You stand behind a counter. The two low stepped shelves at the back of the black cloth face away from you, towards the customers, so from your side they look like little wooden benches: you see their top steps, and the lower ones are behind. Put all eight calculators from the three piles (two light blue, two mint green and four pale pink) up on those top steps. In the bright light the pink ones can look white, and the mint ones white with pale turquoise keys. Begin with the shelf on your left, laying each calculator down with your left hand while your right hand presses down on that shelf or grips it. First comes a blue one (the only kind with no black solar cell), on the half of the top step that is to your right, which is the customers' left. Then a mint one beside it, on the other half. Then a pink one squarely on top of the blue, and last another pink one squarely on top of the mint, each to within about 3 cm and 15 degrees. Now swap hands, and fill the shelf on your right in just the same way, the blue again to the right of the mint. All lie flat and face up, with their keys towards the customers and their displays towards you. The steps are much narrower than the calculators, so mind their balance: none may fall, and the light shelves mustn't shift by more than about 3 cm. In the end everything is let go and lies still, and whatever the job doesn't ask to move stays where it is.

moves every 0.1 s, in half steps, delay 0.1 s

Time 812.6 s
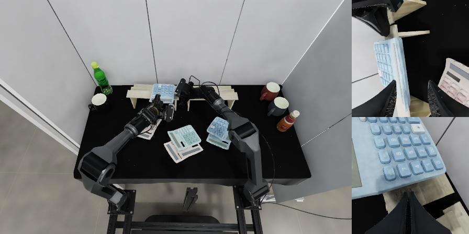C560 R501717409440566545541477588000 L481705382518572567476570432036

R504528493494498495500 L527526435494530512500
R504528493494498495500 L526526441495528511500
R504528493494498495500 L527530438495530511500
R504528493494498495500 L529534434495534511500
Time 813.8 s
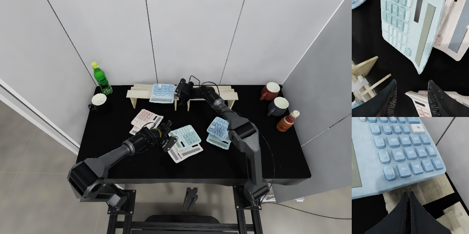C560 R501717409440566545541477588000 L490719353531583547434554448036

R504528493494498495500 L518514473499516502500
R504528493494498495500 L515510479498512499500
R504528493494498495500 L515508480498512499500
R504528493493500496500 L515508480498512499500
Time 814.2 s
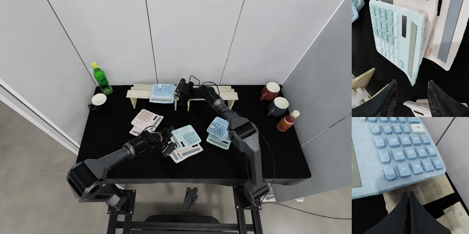C560 R501717409440566545541477588000 L491722349533584544430552452036

R504528493494500495500 L515508483500510500500
R504528493494498495500 L514508482500510500500
R504528493494498495500 L513508484500510500500
R504528493494498495500 L512508486500510500500
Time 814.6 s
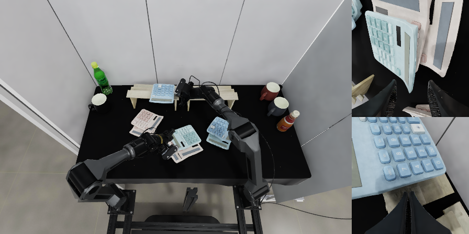C560 R501717409440566545541477588000 L492723346534585541427551455036

R504528493494498495500 L512504490501508498500
R504528493494498495500 L512502495
R504528493494498495500 L511500497
R504528493494498495500 L510500498
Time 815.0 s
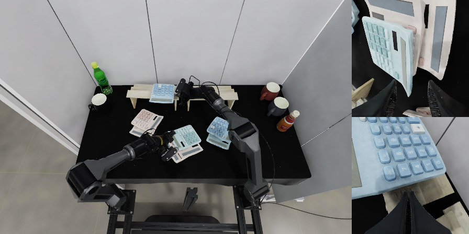C560 R501717409440566545541477588000 L492724345534585541425551457036

R504528493494498495500 L508500497
R504528493494498495500 L508498497
R504528493494498495500 L508500497
R504528493494498495500 L505500498
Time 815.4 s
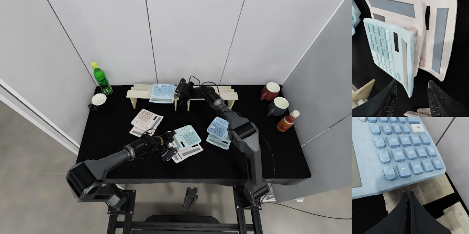C560 R501717409440566545541477588000 L493724345535584540426552457036

R504528493494498495500
R504528493494498495500
R504528493494498495500
R504528493494498495500
R504528493493500496500 L510516507499500497500
R504528493493500496500 L519532516500498496500
